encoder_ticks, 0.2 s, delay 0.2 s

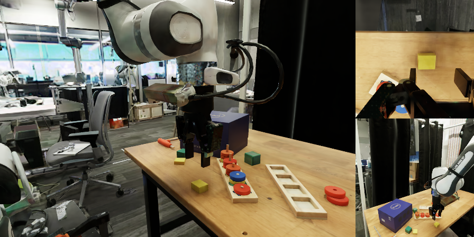R joints -2 -7 5 -156 2 149 7, 402 17 76, -1 1 -100, 13 99 1, 53. Camera 73 -311 269, 63 75 -20, 76 -65 -3
2021,1968,2102,278,2074,3742,2132,53

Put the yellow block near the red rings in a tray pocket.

2015,1989,2101,275,2056,3772,2142,54
